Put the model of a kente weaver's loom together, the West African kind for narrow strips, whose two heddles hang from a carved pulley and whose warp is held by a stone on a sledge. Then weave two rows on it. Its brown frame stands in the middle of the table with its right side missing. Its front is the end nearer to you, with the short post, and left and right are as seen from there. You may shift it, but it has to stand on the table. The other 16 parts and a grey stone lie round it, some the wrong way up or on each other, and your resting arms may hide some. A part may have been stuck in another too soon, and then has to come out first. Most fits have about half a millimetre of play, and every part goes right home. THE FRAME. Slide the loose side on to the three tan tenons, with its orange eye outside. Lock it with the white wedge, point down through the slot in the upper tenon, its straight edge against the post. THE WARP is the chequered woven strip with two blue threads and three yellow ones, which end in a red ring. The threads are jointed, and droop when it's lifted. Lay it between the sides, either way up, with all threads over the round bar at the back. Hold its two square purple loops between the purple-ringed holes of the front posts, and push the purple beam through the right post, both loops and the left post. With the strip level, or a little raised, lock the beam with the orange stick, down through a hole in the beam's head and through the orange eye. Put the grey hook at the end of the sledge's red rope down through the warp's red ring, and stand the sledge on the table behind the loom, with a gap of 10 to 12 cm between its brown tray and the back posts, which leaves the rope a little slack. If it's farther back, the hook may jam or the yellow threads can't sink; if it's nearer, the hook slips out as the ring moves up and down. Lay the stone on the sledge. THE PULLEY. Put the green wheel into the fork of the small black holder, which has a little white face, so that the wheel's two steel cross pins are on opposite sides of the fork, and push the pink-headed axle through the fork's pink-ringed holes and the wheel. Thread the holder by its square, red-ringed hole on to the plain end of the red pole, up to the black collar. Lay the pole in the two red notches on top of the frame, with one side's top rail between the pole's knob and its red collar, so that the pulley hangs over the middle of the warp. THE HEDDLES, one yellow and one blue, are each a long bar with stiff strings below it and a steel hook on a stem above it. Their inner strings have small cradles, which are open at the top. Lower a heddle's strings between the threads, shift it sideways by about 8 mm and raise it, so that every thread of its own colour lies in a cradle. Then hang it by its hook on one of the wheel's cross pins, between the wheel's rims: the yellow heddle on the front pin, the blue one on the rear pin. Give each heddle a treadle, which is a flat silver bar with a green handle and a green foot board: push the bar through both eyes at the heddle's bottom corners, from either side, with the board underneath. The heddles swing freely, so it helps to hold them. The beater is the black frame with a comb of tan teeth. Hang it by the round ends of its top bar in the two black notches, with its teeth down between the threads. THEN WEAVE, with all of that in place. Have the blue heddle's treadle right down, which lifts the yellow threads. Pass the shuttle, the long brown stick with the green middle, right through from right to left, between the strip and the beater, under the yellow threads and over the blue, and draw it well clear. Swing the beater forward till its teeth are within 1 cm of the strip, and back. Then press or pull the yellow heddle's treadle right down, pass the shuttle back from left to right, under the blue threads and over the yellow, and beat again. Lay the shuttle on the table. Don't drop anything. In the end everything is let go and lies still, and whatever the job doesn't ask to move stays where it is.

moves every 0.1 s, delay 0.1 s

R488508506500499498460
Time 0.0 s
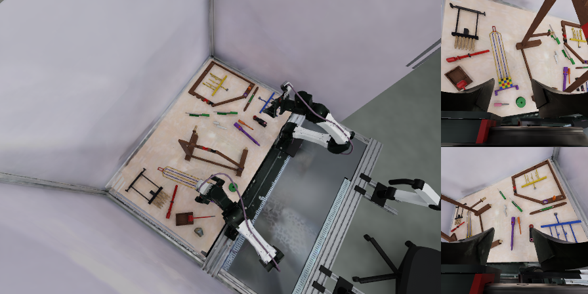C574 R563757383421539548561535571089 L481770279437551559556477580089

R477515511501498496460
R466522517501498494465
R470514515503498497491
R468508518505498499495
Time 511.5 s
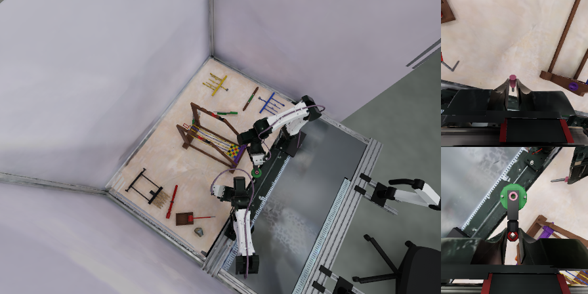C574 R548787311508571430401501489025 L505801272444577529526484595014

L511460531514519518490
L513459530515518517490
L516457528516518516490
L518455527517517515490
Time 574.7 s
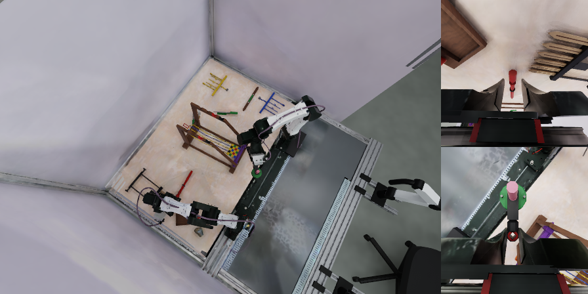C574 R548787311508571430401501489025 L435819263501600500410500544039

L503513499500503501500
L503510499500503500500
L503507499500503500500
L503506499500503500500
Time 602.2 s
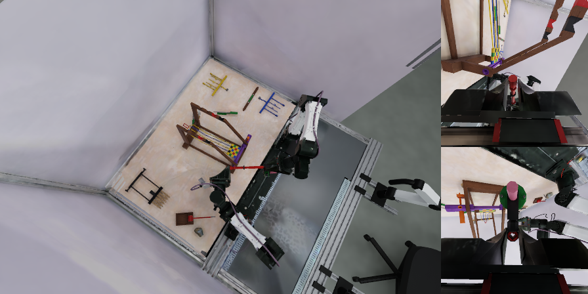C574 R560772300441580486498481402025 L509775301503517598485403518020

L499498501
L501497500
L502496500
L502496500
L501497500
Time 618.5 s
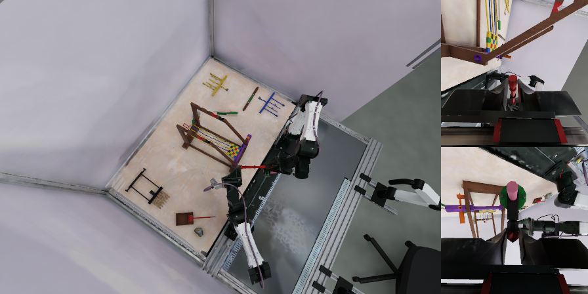C574 R561772299441580485498480402025 L523773302497521598487403520020

L511499498506505498490
L511499498512504499490
L510498499512504499490
L510500500509504498490
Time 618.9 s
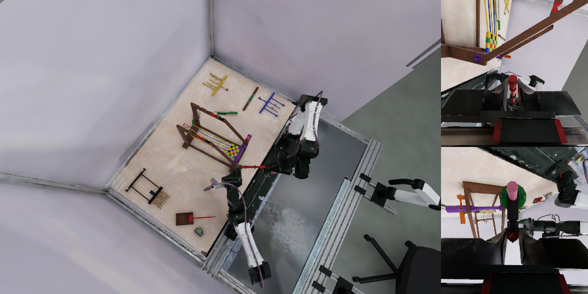C574 R561772299442580485498480402025 L523773302497518598487402518020

L509497500503505500490
L509497499499506500490
L509497499499506500490
L510496499499506500490
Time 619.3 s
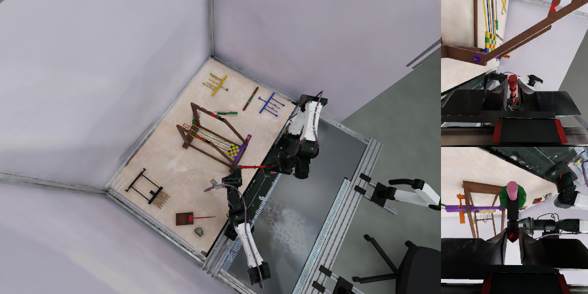C574 R561772299442580485498481402025 L523773301496516599486402516020

L510497499501506500490
L509497499501506499490
L509497499501506499490
L509497499501506499490
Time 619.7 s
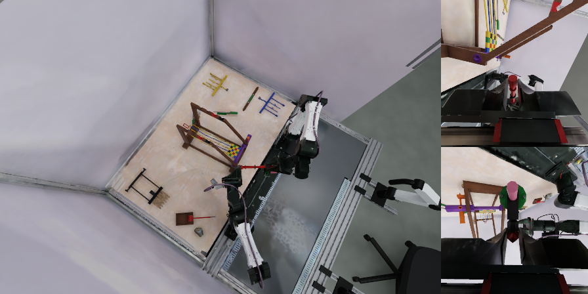C574 R561772300442580485499481402025 L523773302497518598487402517020

L509497499501505499490
L509497499501505500490
L509497498504505500490
L509496497507504500490
L510497498507504500490
L509499498507504499490
L509500500499505499490
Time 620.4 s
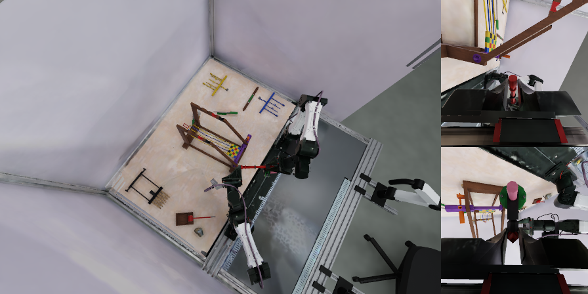C574 R561772299442580485499481402025 L523773301496516599486402516020

L509497501493507499490
L509496501493507500490
L509496500495507500490
R500499498 L509497497502505499490
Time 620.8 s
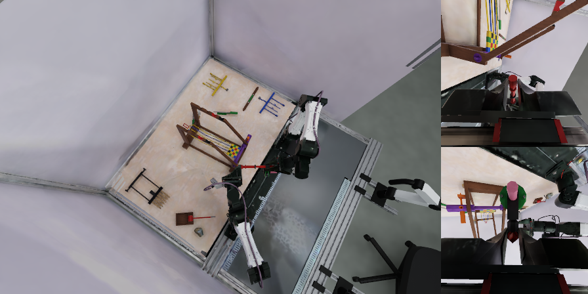C574 R561772300441580486498481402025 L523773302497522598487403521020

R500499498 L509498497507505499490
R500499498 L509498497506505499490
R500499498 L509500498505505498490
L509500498503505498490
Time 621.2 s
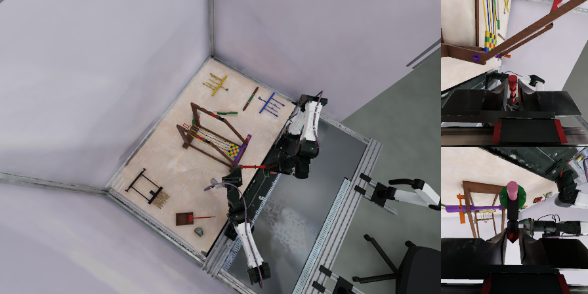C574 R561772299441579485498480402025 L523772302497520598488403519020

L509501499503504497490
L509501499503504497490
L508501499503504497490
L508501499503504498490
L508501499503504498490
L508501498500505497490
L509500498497505497490
L509501498497505497490
L509501498497505497490
L509501499505504498490
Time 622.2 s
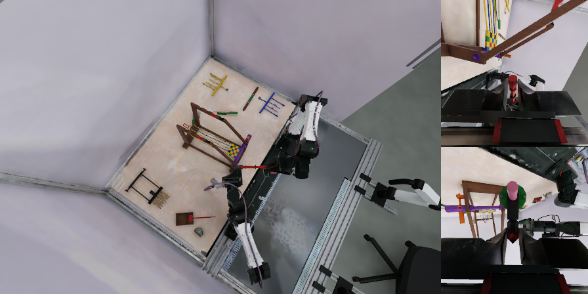C574 R561772299441579485498480402025 L524772301498521598488403520020

L509501499511503498490
L509501499511503498490
L508500500508503498490
L508498500502505499490
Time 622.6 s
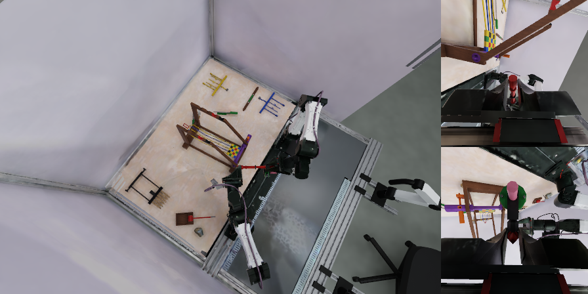C574 R561772299441580485499481402025 L524773301497516599487402515020

L508498499499505499490
L508498499499505500490
L508497499499505500490
L508497499500505500490
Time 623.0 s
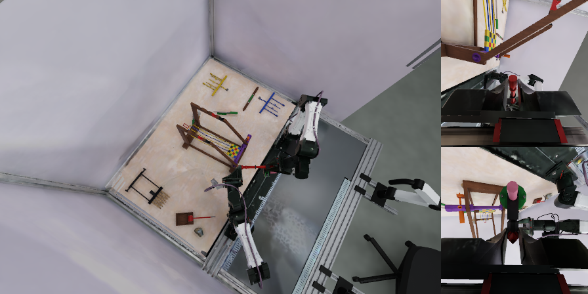C574 R561772299441580486499481402025 L524773302497517599487402516020

L508498499500505500490
L507498499501505499490
L507498499501505499490
L507498499501505500490
L507498499501505500490
L506499498500503499490
L504499497500501499490
L502500497500499498490
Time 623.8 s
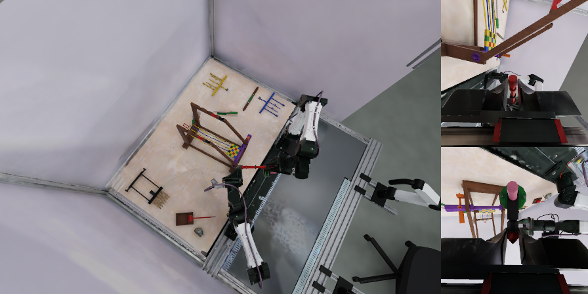C574 R561772299441580485499481402025 L524773302498517598487402517020

L500500496500497498490
L501501497499497498490
L502501498
L503502499
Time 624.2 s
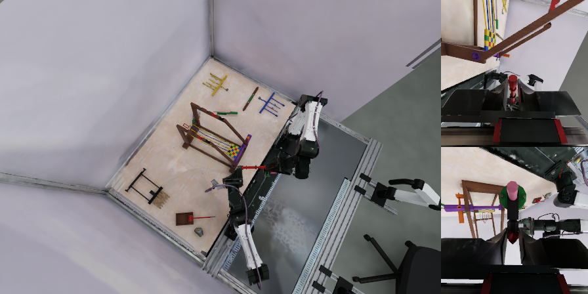C574 R561772299441580485499480402025 L524772301496517598487402516020

L503501499
L501501499
R500501502
R500501502 L498502499
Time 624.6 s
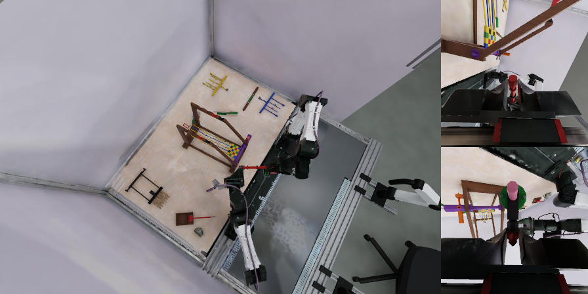C574 R561772299441579485499480402025 L526772301497517598486402517020

R500501502 L498502499
R500501502 L498502499
R500501502 L497502499
R500502502 L497502499
R500501502 L497502499
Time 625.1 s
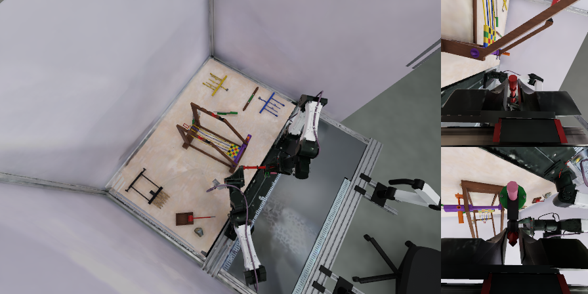C574 R561772299441579485499480402025 L526772301497517598486402517020

R500501502 L497502499
R500501502 L497502499
R500501502 L497502499
R500501502 L497502499
R500502502 L497502500
R501502503 L497502500
R501502503 L497502500
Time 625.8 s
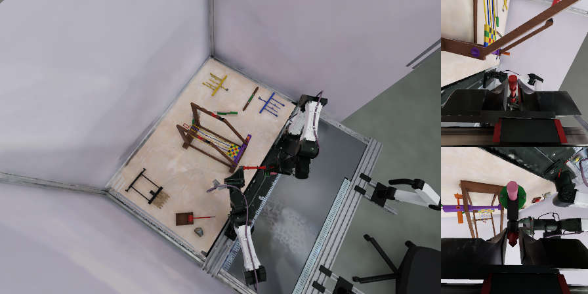C574 R561771298441579484499480402025 L526772300497518598485403517020

R501502503 L497501500
R501502503 L497501501
R501502503 L497501501
R501502503 L496501501
R501502503 L496501501
R501502503 L496501501
R501502503 L496501501
R501502503 L496501501
R500502503 L496501501
R500502503 L496501501
R500502503 L498501501
R501502503 L501501501
R501502503 L503500501
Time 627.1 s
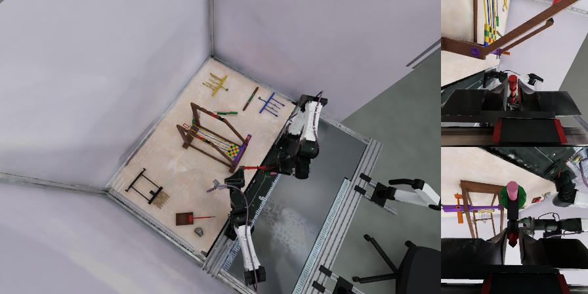C574 R561771299441579484499480402025 L527772300497518598485403517020

R500501502 L504500500
L504500500
L504499500
L502499499
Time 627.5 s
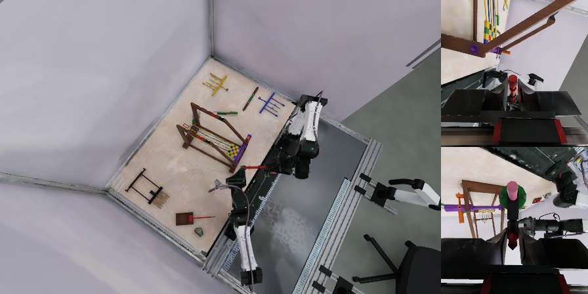C574 R561772299441580485499481402025 L528772301497518598485403517020

hold
L498499499
L498499499
hold
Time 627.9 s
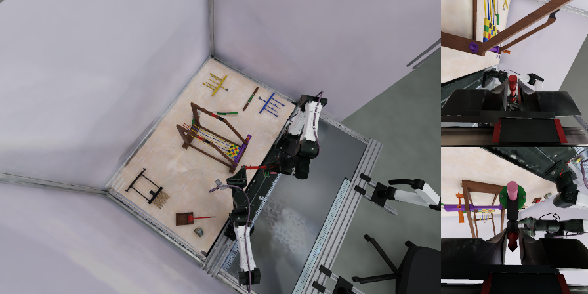C574 R561772299441580485499481402025 L529772301497518598484403518020

L498499500
hold
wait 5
L501499499
L503499499
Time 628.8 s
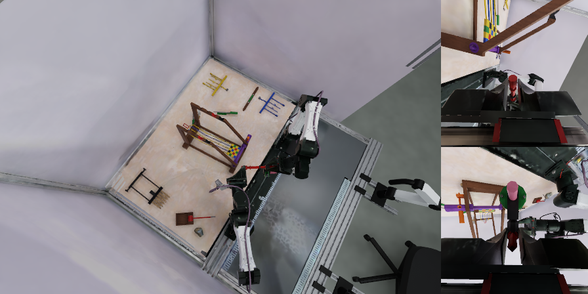C574 R561772299441580485499481402025 L529772301496518598485403518020

L505499500
L506499500
L506499500
L506499500
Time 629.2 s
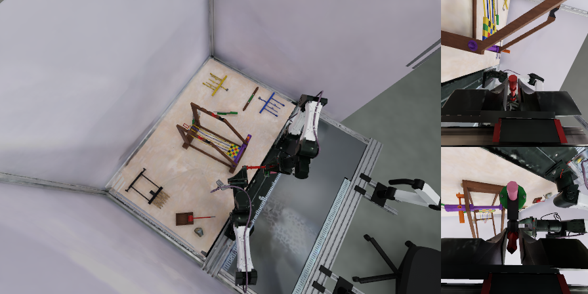C574 R561772299441580485499481402025 L531772301495518598485403517020

L504500500
L503500500
hold
hold
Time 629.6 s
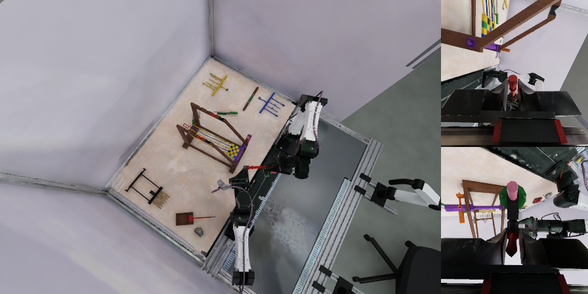C574 R561772299441580485499481402025 L532771301495518598485403517020

hold
L502500500
L504500500
L506500500
L507500500
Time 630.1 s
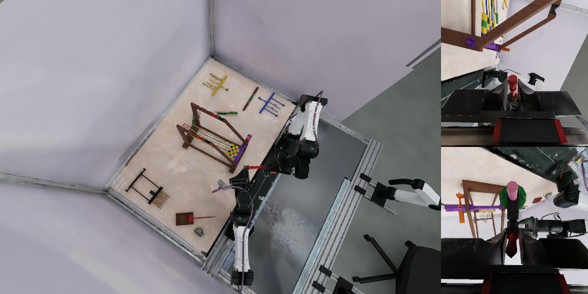C574 R561772299441580485499481402025 L532771301495518598485403517020

L507500500
L507499500
L505499501
L504500501
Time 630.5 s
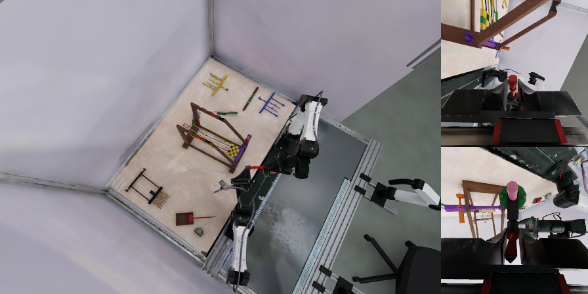C574 R561772299441580485499481402025 L534771300495518598486402517020

L502500501
hold
hold
hold
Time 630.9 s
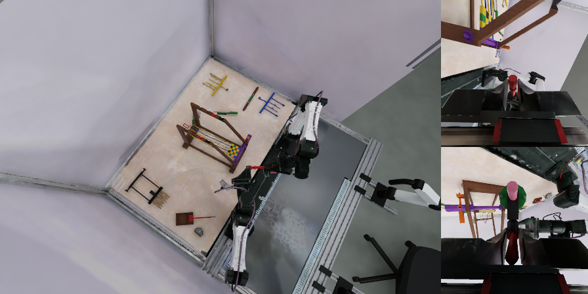C574 R561772299441580485499481402025 L535771300495518598486403517020

L502500501
L503500502
L503500502
L502500501
R500499498 L502500501
R500499497 L502499501
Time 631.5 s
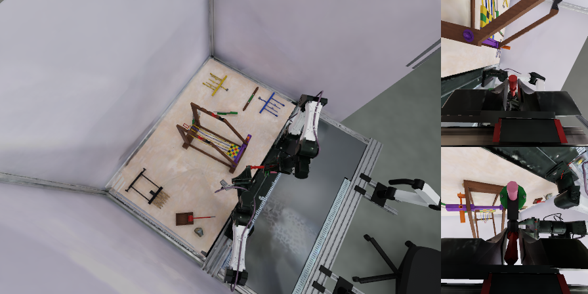C574 R561772300442580486499482402025 L535771301495519598485403518020

R500499497 L502499501
R500499497 L502499501
R500499498 L502499501
R500499498 L502499501
R500499497 L502499500
R500499497 L502499500
R500499497 L502499500
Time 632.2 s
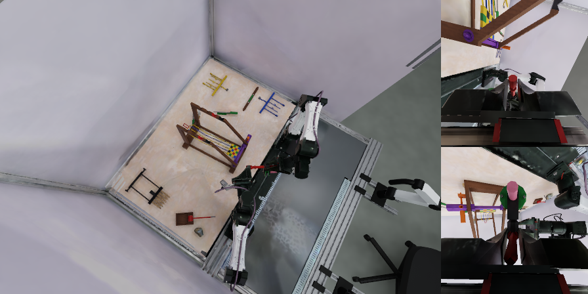C574 R561772300442580486498482402025 L535771301495519598485403518020

R499499497
R499499497
R500499497
R500499497
R499499497
R499499497
R500499497
R500499497
R500499497
R499499497
R499499497
R499499497
R500499497
R500499497
R500501499499500500514
R499502500500500500500
R499502500
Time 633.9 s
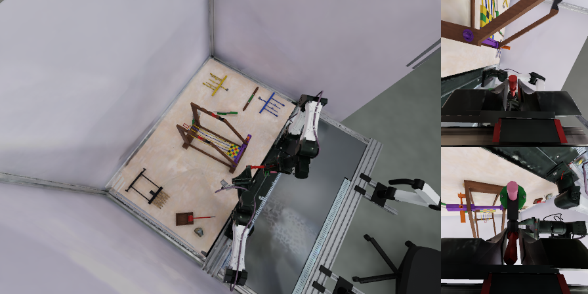C574 R561772300441580486499482402031 L536771301496519598486403518020

R500503501501500499492 L497500500
R500503501501500499491 L495499500
R500503501501500499493 L495499501
R500504502 L495499501
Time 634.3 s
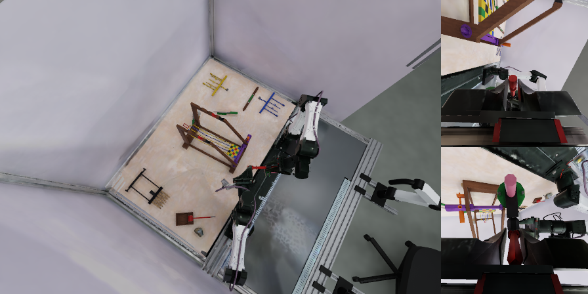C574 R561772300441580485499481402030 L537771301498519598486403518020

R500504503 L494499501
R500504502 L494499501
R500504502 L495499501
R500504502 L495499501
R500504502 L494499501
R500504502 L494499501
R500504502 L495499501
R500504502 L495499501
R500504502 L494499501
R501503502 L494499501
R501503502 L494499500
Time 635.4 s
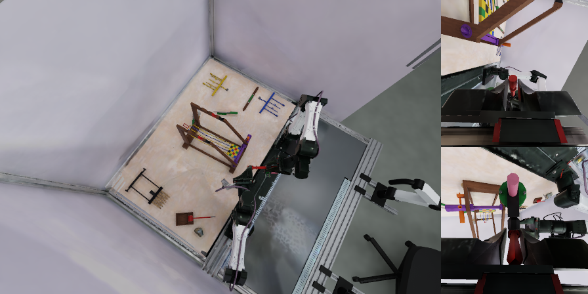C574 R561772300441580486498481402029 L537772301498519598487403519020

R501503502 L495499500
R501503502 L495499500
R501503502 L495499500
R501503502 L494499500
R501503502 L494499500
R501503502 L495499500
R501503502 L495499500
R501503502 L494499500
R501503502 L494499501
R501503502 L495499500
R501503501 L495499500
R501502501 L495498500
L495498500
L494498500
L495498500
L495498500
L494498500
L494498500502498499490
L495498500
L495497500
L496497500
L496497500
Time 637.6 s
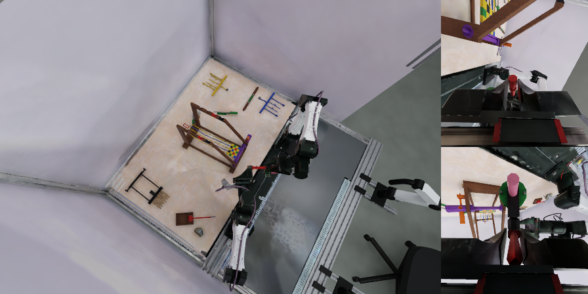C574 R561773300442580486498481402029 L537772301498519598487403519020

L496496500
L496496500
L495497500
R500501500500500500526 L495496500
R500502500500500500526 L495496500
R500502499499500500519 L495496500502497499490
R499498494496500501500 L493497500501496499490
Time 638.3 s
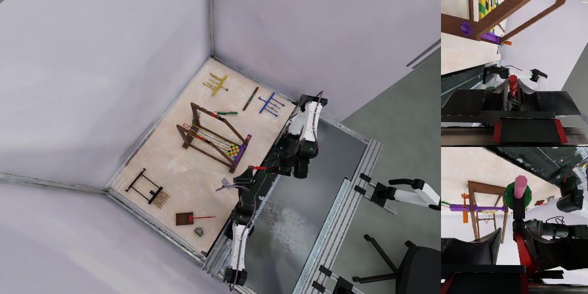C574 R561774302443581489498486401054 L538772301500519598487403519020

R498496492495500501500 L491498501501495500490
R498496492495500501500 L490498501501494500490
R498496492495500501500 L490498501501495499490
R498496492495500501500 L490498501501494499490
R498496492495500501500 L490498501501495499490
R499496492495500501500 L491498501501495499490
R499496492496499501500 L490498501501495500490
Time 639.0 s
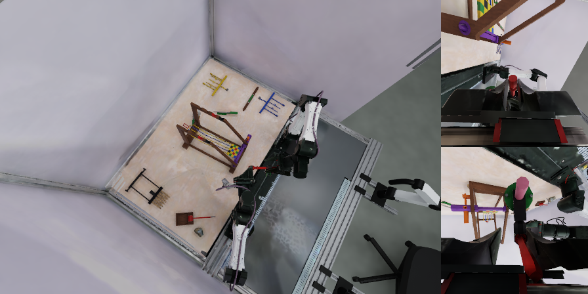C574 R561774302443581489498486401055 L538771301501518598487403518020

R499496493496499501500 L491499501501495500490
R499496493496499501500 L489500501500494500490
R499496493496500501500 L490500501500494500490
R499496494496500501500 L489500501500494500490
R499496494497500501500 L489500501500494500490
R499496494497499501500 L489500501500494500490
R499496494497499501500 L489500501500494500490
R499496494497499501500 L489500501500494500490
R499496494497500501500 L489500501500494500490
R499496494497500501500 L489500501500494500490
R499496494497500501500 L489500501500494500490
R499496494497499501500 L490500501500494500490
R499496494497499501500 L491500500500495500490
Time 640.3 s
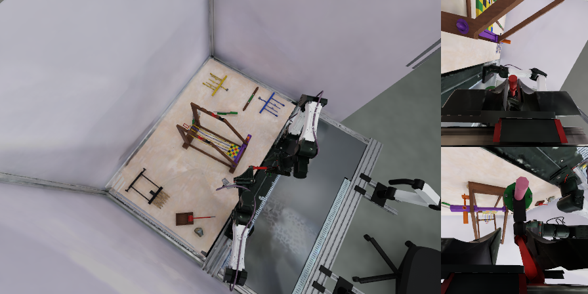C574 R561774302443581489498485401055 L539771301501518598487403518020

R499496494497500501500 L492500500500495500490
R500497496 L493500500500496500490
R500497496 L493501500500496500490
R501487498 L494501501500496500490
R503476500 L494501501500496500490
R505466501 L494501501500496500490
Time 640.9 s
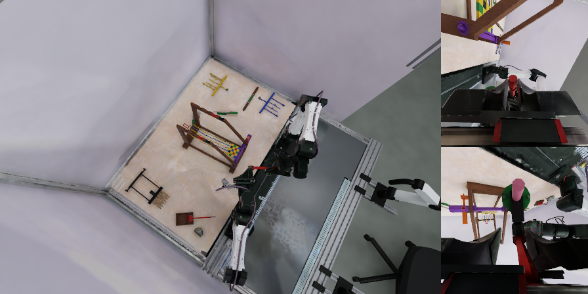C574 R561774301443581488498484401055 L538771301500518598486402517020

R506460503 L494501501500497500490
R507461506 L495501500
R510464508 L496501500
R508474507 L497501500
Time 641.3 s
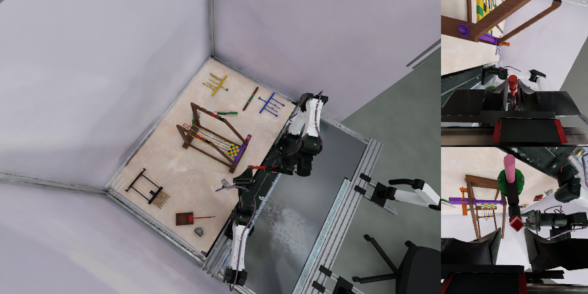C574 R561763302442581486497481402055 L537771301498517598486402517020

R506484505 L497502500
R504493505 L498502500
R503494502 L498502500
R502493500 L498502500
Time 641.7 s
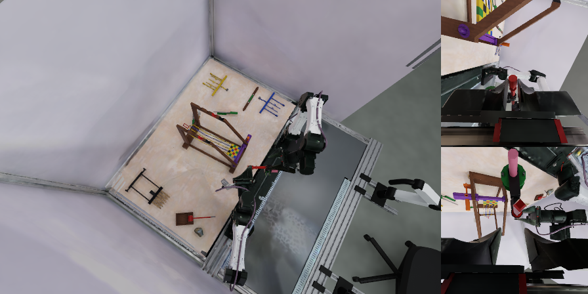C574 R563760303443581488497483402055 L537771301498517598486402517020

R502492499 L498502500
R502492499 L498502500
R502492498 L498502500
R502492498 L498502500
R502492498 L498502500
R502492498 L498502500
R502492498 L499502500
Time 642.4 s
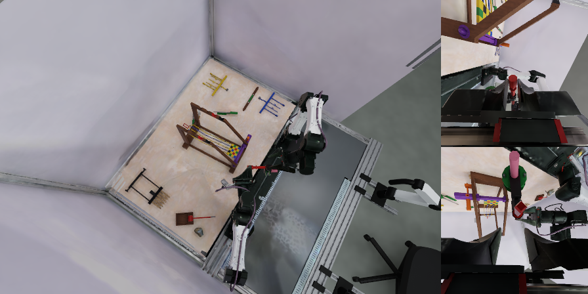C574 R563760304443582488496483401055 L537771301497517598486402517020

R501492498
R500494500
R499496501
R499498501
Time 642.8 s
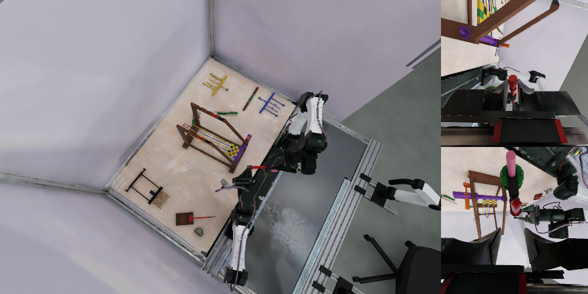C574 R563758303443581487497482402055 L536771301497517598486402517020

hold
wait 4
L492502500
L484503500
L477503500
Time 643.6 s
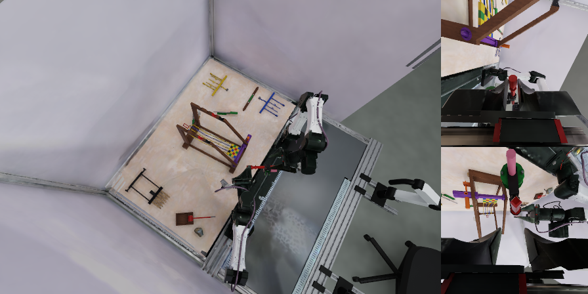C574 R563758303442581487497482402055 L534771301495517598485403516020

L480503499500502501490
L486502500500504502490
L489501500500505503490
L488498502500503503490
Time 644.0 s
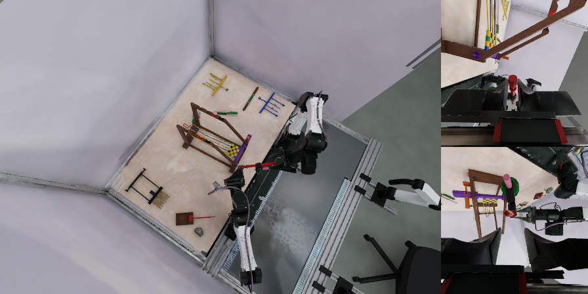C574 R563758303442580487497482402055 L524772301488518598482403515020

L485497504500501504490
L484494505500499504490
L482489506501496505490
L481482508502494506490
